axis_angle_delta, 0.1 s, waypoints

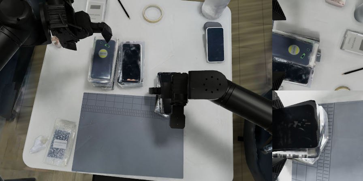R 459 -42 9, 25 2 -97, -7 100 0, 92. L 557 246 180, 11 -12 -99, 28 -95 15, 108. Camera 197 59 914, 27 3 -96, 9 -100 0

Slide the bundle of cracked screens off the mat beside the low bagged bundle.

right position: 6.4 1.4 0.2; rotation: -0.20 -0.51 0.84 0.9; gripper: 8.5
left position: 0.0 0.0 0.0; rotation: -0.85 -0.30 0.43 0.1; gripper: 10.8
